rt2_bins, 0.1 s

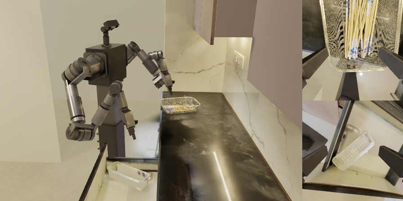R 376 -432 277, 28 -3 -96, 61 -77 20, 80. L 420 182 356, 22 12 -97, 49 -87 1, 80. Camera 944 -1678 989, -32 88 -34, 94 34 0

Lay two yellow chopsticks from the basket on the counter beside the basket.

0 128 128 128 128 128 128 3 128 128 128 128 128 128 125
